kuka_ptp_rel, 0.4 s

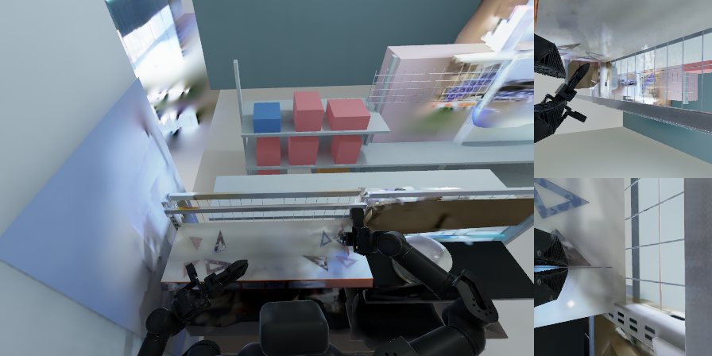R joints -81 -70 77 -108 -128 39 -55, 540 -307 27, 58 -2 -81, -3 -100 1, 2. L joints 29 45 23 -129 147 41 11, 366 141 124, 57 -82 0, 0 0 100, 26. Camera -51 34 1037, 70 2 -72, 0 -100 -3

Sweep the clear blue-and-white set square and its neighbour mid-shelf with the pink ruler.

R: PTP_REL {A1 3.43, A2 8.85, A3 -4.01, A4 -1.33, A5 -1.54, A6 -0.73, A7 -6.71}
R: GRIP(0.0)
L: GRIP(25.9)
